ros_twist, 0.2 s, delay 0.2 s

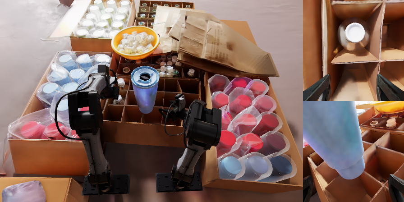R 367 -135 370, 63 75 -22, 68 -66 -31, 98. L 462 176 341, 28 -5 -96, -12 -99 2, 59. Camera -108 -28 1127, 56 -3 -83, -4 -100 1

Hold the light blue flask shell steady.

right_twist: {linear: {x: 0.045, y: 0.038, z: -0.134}, angular: {x: 0.00, y: -0.31, z: 0.44}}
right_gripper: {position: 0.098}
left_twist: {linear: {x: 0.005, y: -0.007, z: -0.036}, angular: {x: 0.01, y: -0.02, z: 0.00}}
left_gripper: {position: 0.058}
